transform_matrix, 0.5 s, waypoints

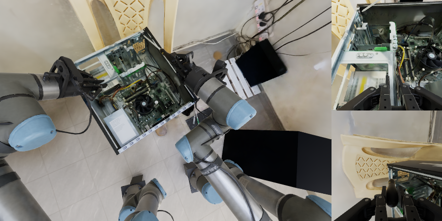R 652 -87 753, 85 33 -41, -41 -7 -91, 27. L 641 211 647, 25 -59 -77, -92 -39 1, 16. Camera 409 47 1180, 13 -14 -98, -20 -97 12
right matrix: 0.334 -0.409 0.849 0.652 -0.940 -0.074 0.334 -0.087 -0.073 -0.909 -0.409 0.753; gripper: 0.027
left matrix: 0.303 -0.921 0.246 0.641 -0.706 -0.390 -0.591 0.211 0.640 0.005 -0.768 0.647; gripper: 0.016

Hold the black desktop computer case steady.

right matrix: 0.333 -0.411 0.849 0.665 -0.940 -0.073 0.333 -0.084 -0.075 -0.909 -0.410 0.752; gripper: 0.000
left matrix: 0.302 -0.921 0.246 0.641 -0.706 -0.390 -0.592 0.211 0.641 0.005 -0.767 0.647; gripper: 0.000
